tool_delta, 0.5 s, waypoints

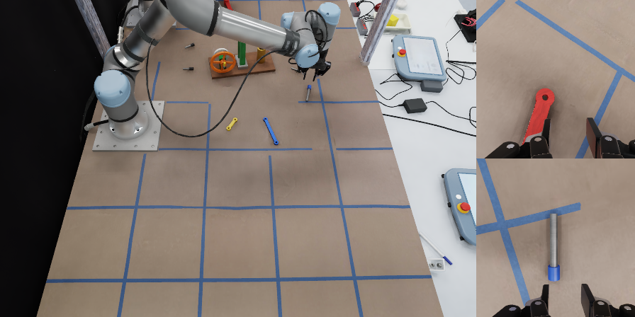R 299 955 972, -1 100 4, -97 -2 26, 37. L -75 937 1520, 8 88 -46, -83 -20 -53, 39. Camera 1018, 0 86 51, 100 0 0

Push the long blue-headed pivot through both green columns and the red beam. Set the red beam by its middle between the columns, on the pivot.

R497490502502504501499 L397434459502519541501
